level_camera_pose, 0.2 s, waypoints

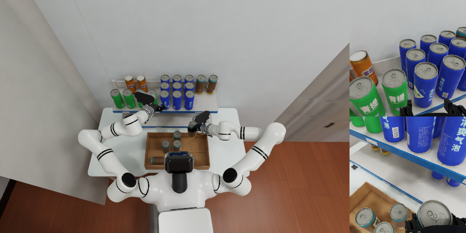R 117 1036 545, -36 79 49, 82 1 58, 57. L -98 871 600, 24 64 73, 94 2 -33, 61. Camera 1319, 0 86 51, 100 0 0
R529759386464579549582501558057 L475718400524564573594502467061

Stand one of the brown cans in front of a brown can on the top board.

R530749388465578553583500555015 L470721397528568568592501461062
